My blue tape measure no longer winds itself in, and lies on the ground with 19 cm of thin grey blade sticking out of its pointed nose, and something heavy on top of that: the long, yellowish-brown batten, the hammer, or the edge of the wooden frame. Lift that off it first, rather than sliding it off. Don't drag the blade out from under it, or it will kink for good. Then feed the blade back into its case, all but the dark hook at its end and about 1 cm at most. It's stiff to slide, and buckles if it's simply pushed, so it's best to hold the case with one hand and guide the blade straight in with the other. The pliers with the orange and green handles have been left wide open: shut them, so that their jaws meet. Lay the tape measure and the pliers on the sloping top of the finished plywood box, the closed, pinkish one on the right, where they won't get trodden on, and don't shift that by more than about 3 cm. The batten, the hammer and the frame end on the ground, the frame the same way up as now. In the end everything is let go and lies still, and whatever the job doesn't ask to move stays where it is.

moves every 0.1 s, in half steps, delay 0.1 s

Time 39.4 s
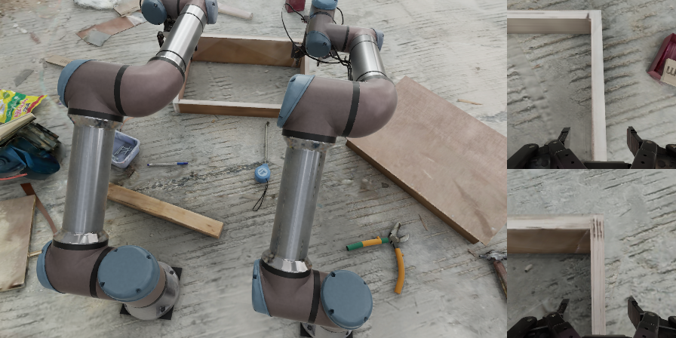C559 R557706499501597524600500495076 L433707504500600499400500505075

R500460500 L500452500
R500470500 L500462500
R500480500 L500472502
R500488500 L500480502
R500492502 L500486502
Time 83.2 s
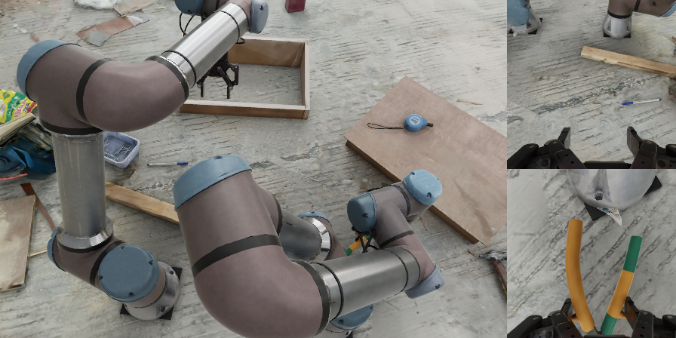C559 R589723322496600492416501554069 L474681424497587450400500507076

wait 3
R511494505
R541474522502500498490
R586446547505500493490
R637416580509500489490
R689392614512502485490
R661410597511502487490
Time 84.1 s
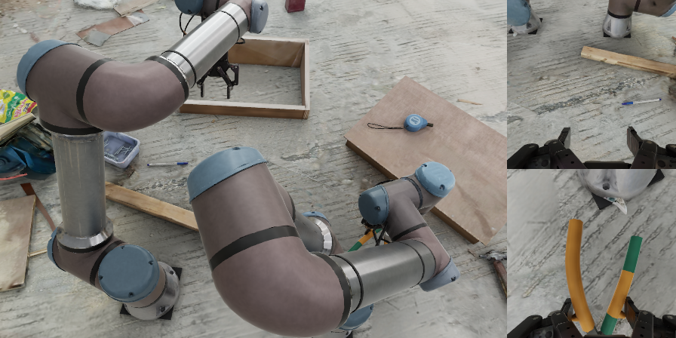C559 R598717327498600494416501554069 L474681424497587450400500507076

R692404624512500485490
R715406648514500484490
R676426624511500487490
R701428647512500485490
R709438665514500484490
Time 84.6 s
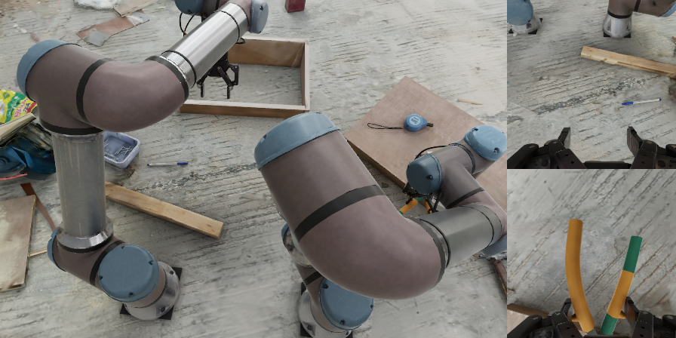C559 R627702346506600501416504554069 L474681424497587450400500507076

R667454635511500489490
R675460646513500487490
R665472645513500489490
R652480641513500489490
R623486615511500491490
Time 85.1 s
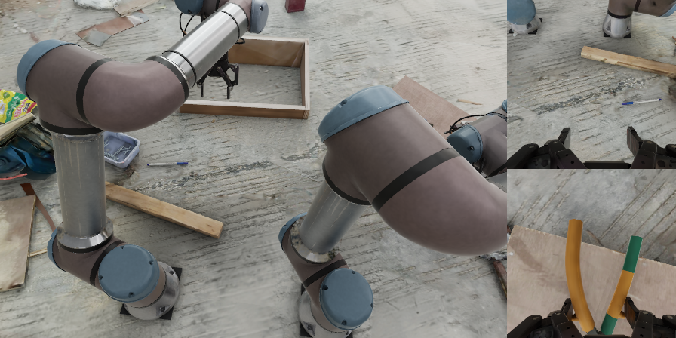C559 R651696365512599506416506555069 L474681424497587450400500507076

R583492582507500493490
R550496549
R525498525
R511500513
R505500506
